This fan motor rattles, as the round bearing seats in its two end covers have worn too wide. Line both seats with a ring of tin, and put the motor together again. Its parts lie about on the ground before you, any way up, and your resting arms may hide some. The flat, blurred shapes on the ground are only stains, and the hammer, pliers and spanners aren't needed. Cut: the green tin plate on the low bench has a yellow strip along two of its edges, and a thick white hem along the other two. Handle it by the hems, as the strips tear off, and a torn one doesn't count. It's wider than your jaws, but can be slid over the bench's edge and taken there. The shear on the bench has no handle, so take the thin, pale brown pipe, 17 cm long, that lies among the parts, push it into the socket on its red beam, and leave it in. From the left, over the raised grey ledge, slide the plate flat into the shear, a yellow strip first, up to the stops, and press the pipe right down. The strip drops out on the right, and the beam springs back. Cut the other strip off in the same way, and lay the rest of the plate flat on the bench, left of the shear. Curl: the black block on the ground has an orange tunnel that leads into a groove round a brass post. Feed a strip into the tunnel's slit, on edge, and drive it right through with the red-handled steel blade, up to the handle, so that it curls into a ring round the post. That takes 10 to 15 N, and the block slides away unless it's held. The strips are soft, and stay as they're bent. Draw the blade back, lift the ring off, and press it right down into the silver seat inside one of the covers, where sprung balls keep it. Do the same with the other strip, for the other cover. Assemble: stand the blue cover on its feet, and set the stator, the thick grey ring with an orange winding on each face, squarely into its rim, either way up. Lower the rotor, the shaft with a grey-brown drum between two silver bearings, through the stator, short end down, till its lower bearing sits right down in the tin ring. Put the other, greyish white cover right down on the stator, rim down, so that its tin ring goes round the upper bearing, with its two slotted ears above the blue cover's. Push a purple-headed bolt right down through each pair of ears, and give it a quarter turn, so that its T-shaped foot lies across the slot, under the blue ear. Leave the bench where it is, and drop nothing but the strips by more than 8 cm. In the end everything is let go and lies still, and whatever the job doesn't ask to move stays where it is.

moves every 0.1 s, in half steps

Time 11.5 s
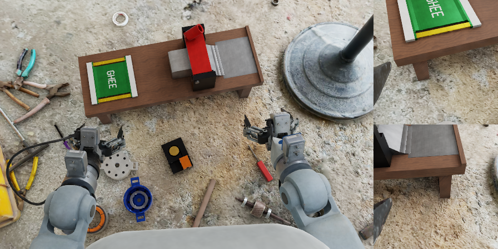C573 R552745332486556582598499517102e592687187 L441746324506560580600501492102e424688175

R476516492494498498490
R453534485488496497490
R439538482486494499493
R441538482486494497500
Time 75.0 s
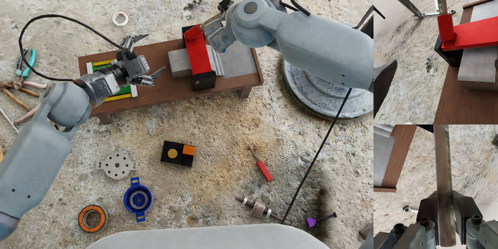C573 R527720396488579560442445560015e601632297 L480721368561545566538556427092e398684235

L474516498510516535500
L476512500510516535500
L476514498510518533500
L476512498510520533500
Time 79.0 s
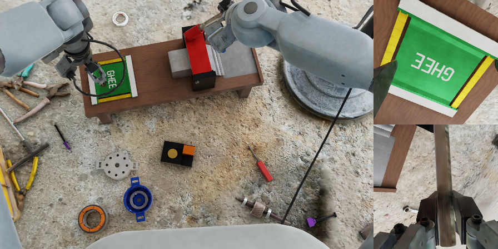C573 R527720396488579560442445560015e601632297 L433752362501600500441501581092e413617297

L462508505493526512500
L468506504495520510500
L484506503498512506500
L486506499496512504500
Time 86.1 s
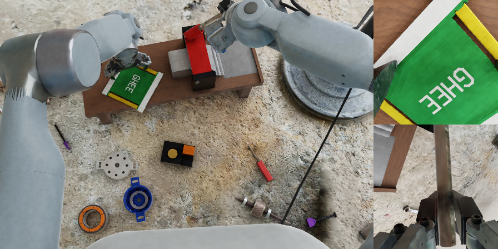C573 R527720396488579560442445560015e601632297 L454765368494599509595503532092e449620306

hold
L500496498
L500492498
L500490500
L500488502
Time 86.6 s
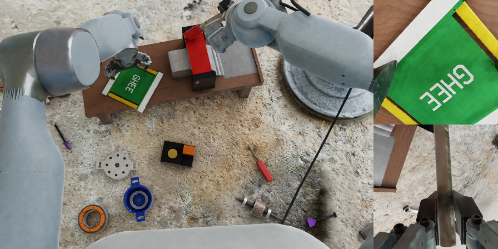C573 R527720396488579560442445560015e601632297 L454764368494599509595503532092e449618306

L500488502
L500488502
L497462492500494500460
L491434481500490500460
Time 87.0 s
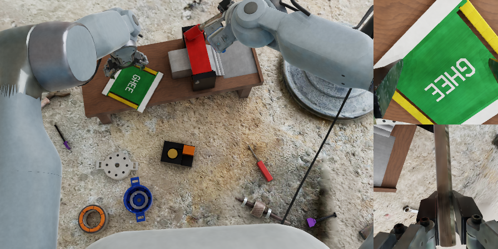C573 R527720396488579560442445560015e601632297 L453759366493599509594504534073e448613305

L486440467502478498460
L486464449502468494467
L483478433500466494479
L483476437500466496490
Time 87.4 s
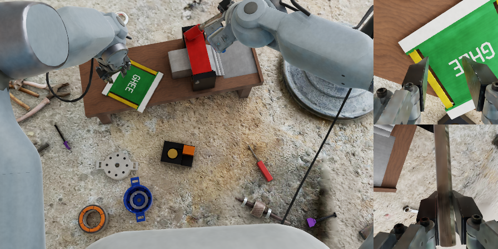C573 R527720396488579560442445560015e601632297 L447751357492599510583501555032e441600304

L486476439500466494500e437460483
L486476439502468494500e425466479
L501486462505436490500
L517494485507404488500
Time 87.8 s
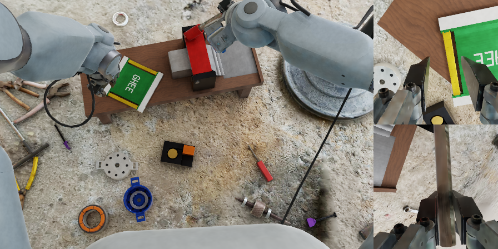C573 R527720396488579560442445560015e601632297 L443748347491599510553496585032e428596300

L518496501509398489500
L516498499509398487500e429538485
L516498501509396487500e429542483
L520500499509396487500
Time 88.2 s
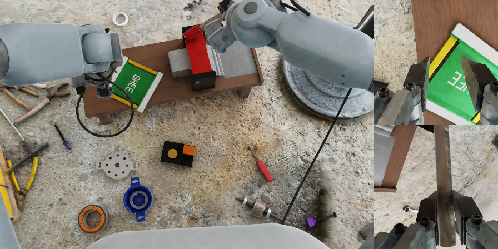C573 R527720396488579560442445560015e601632297 L444748347490599510476488596032e416603297

L518496505509398489500
L514496505509398487500e455542483
L516496507511396487500e471530488
L507496509511392491500
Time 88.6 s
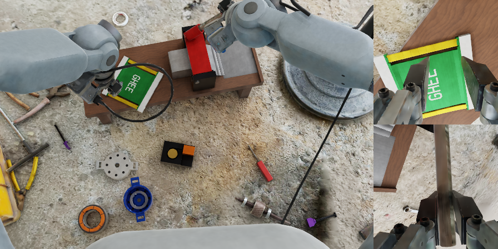C573 R527720396488579560442445560015e601632297 L446748348491599509417487555032e407611294

L506496504509384489500
L504496502509380489500
L502494504509380489500
L506496504509390489500
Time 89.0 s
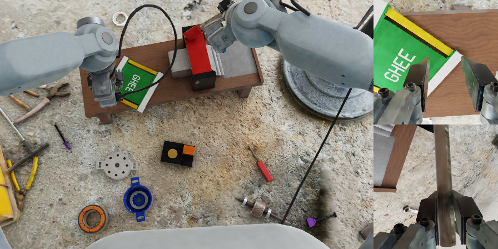C573 R527720396488579560442445560015e601632297 L445748348491599508404493473032e403616292

L506496506509396491500
L508496507509396491500
L507494509511394489500
L506494506511396489500e472550476
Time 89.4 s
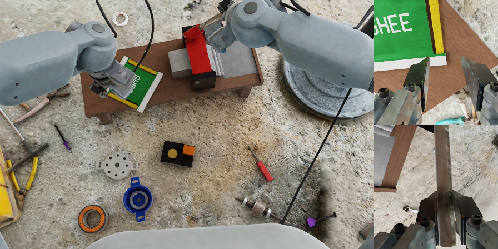C573 R527720396488579560442445560015e601632297 L444748349490599508452502412032e399622289

L508496503509396489500e474556474
L514498501509396487500
L520502499523442492500
L511506493534490502500
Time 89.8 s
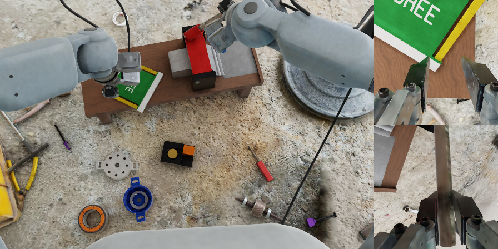C573 R527720396488579560442445560015e601632297 L448748350494598516508517402032e398622289

L504512472537504509500
L509516465536502507500e529460520
L519516465534502504500e529492518
L518516467534504504500
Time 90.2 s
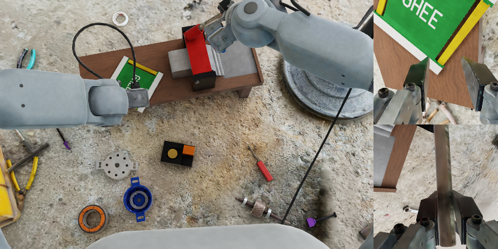C573 R527720396488579560442445560015e601632297 L450750347490589544506545411032e404615292

L521520465534502504500
L521524461532500502500e519562509
L523524466532502502500e524574508
L522522468534502502500
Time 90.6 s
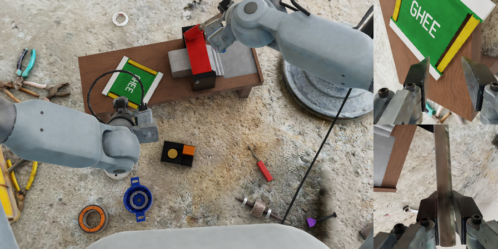C573 R527720396488579560442445560015e601632297 L453752342488573567504568427032e407628293

L523524466534500502500
L524524468534498502500e540596497
L524522478534498500500e554590498
L520522477536502503500
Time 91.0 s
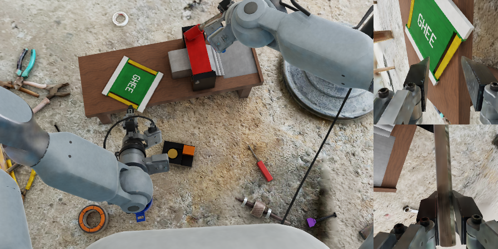C573 R527720396488579560442445560015e601632297 L459755337487552584503585448032e413649290

L510524475536500505500
L514524475536498505500
L506526478534498496500
L489522487518494497500
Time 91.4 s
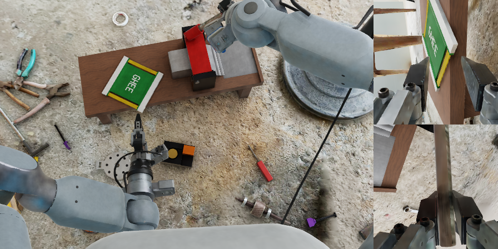C573 R527720396488579560442445560015e601632297 L463759332491530595502595470032e409672271

L482514497504494500500
L493494512
L495494510
L495494508
L495494508
L497496508
L497496508
L497494508
L497494508
L497496508
L498496506
L500494506
L499494508
L497496508
L498496506
L498496506
L498496506
L497496508
L497496508
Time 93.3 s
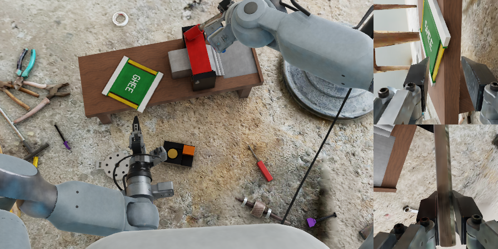C573 R527720396488579560442445560015e601632297 L462760332489529595502596471032e409676267

L498496506
L498496506
L498496506
L498496504
L498496506
L500498504
L500498504
L505504510516502501500
L509510519532506502500
L499524514534504504500
L495522518536502507500
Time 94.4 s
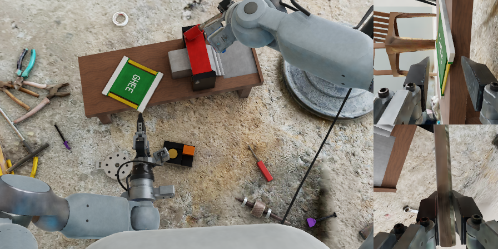C573 R527720396488579560442445560015e601632297 L466761335495507600500600493032e414685259

L490516523522500504500
L482514523504496502500
L490500525e497506486
L499496516e496508478
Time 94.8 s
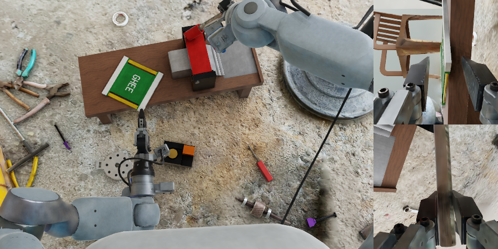C573 R527720396488579560442445560015e601632297 L465762339495501600499600499032e418689254

L487502509
L491502513
L495498518
L499496520e501506486
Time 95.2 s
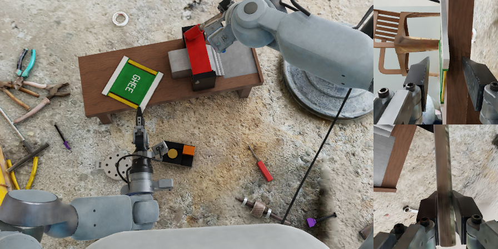C573 R527720396488579560442445560015e601632297 L464762341495502600499600498032e417690253

L499498516e501508482
L487502507
L494502504
L498500502500500502469
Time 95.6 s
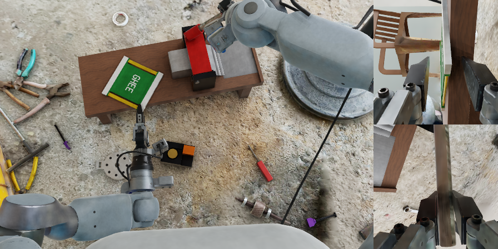C573 R527720396488579560442445560015e601632297 L464763342494502600499600498026e417690251

L498500502500500500469
L498500502500500500480
L498498502502498500495
L500498502500498500495
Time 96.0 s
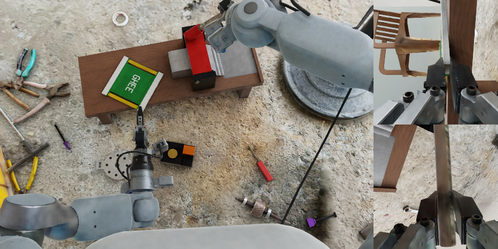C573 R527720396488579560442445560015e601632297 L464763342494502600498600498006e417691251

L498498502500500500495
hold
hold
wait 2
L492498497500512500495
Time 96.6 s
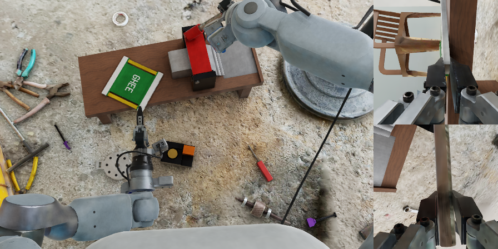C573 R527720396488579560442445560015e601632297 L463763342495502600499600498006e416690251

L484498493500524500495
L481498489500530502495
L489496487500530500495e450474492
L493496485502530500495e457478487
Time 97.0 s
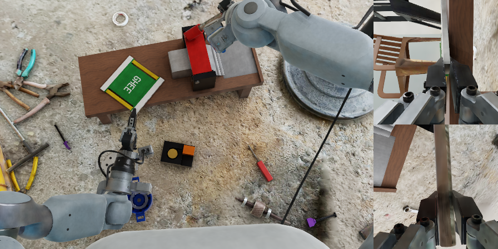C573 R527720396488579560442445560015e601632297 L460762340516502599498600498006e406684252

L483496487502526498495
L478496492502528500495
L478496494502530502495
L480498497502528502495
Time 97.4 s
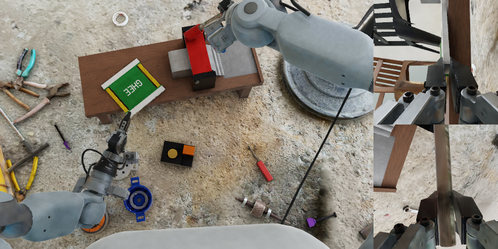C573 R527720396488579560442445560015e601632297 L456762338536502593499600499006e399679252

L480498497502528502495e478484496
L480498495502530502495e480486495
L470498500502526500495
L472498502502524500495
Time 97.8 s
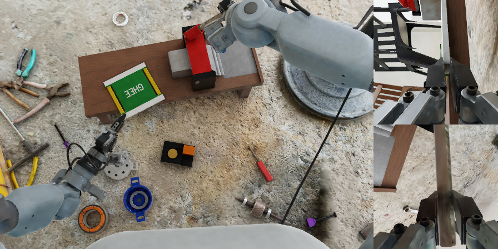C573 R527720396488579560442445560015e601632297 L453762336556501583499600499006e397677252

L478500500502520502495
L484500501502516502495
L488498499502518500495
L488500497502520500495e508508499
